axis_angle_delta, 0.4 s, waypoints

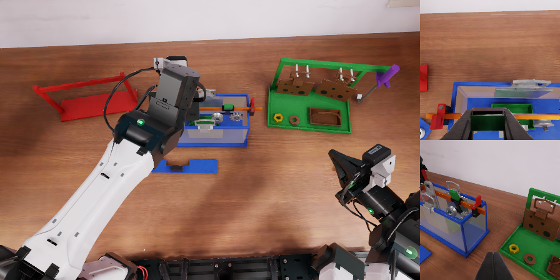R 233 -238 253, 85 48 -21, 49 -87 0, 0. L 403 90 239, 74 -3 -67, -2 -100 2, 22. Camera 72 27 797, 35 -1 -94, -4 -100 0

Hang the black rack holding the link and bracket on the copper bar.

right position: 0.0 0.0 0.0; rotation: 0.67 0.67 0.31 0.1
left position: -0.2 -0.1 -1.0; rotation: 0.36 0.93 -0.01 1.6; gripper: 0.0
